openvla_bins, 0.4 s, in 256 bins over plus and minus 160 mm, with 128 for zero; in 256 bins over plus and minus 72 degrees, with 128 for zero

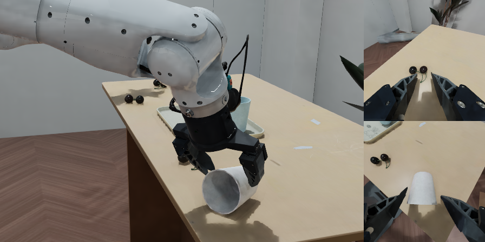R 80 92 806, 29 74 61, 80 17 -58, 80. L -91 -164 1646, 51 48 71, 72 20 -66, 32. Camera 387, 0 -96 -30

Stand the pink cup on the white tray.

133 142 139 128 128 129 152 128 128 128 128 128 128 101
